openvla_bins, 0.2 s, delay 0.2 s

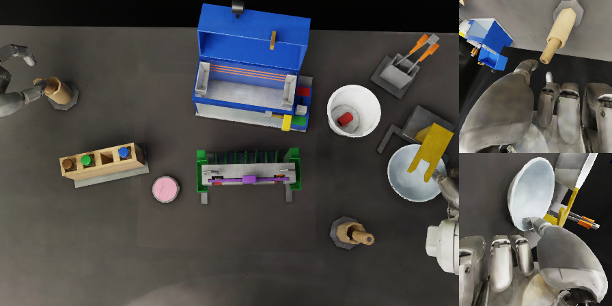R 401 37 832, -34 -39 85, -89 -16 -43, 0, tips -44 -83 192, -43 -88 191, -29 -70 100, -9 -76 95, 9 -85 85. L -344 -140 769, 49 -22 84, -45 -89 4, 31, tips -47 77 194, -44 115 194, -23 78 97, -4 79 91, 17 85 83. Camera 866, -1 -16 -99

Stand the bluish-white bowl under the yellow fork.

128 128 129 128 128 128 66 123 136 133 125 120 132 128 128 128 128 128 128 128 128 128 128 128 128 128 128 128 85 128 128 128 128 128 128 128 128 128 128 128 128 128 128 128
